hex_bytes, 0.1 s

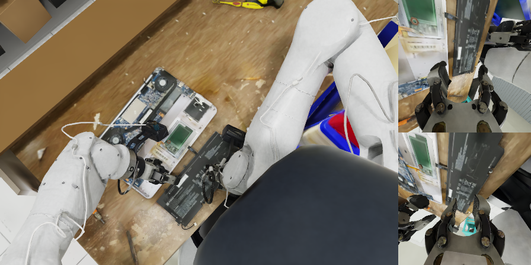R 44 927 78, -26 96 11, 89 28 -35, 37. L -86 917 77, 58 81 -10, 73 -57 -39, 68. Camera 1002, 0 98 21, 100 0 0

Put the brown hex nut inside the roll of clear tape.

81F78D81D7D27CF721B3F7CA8187FF80284971C560
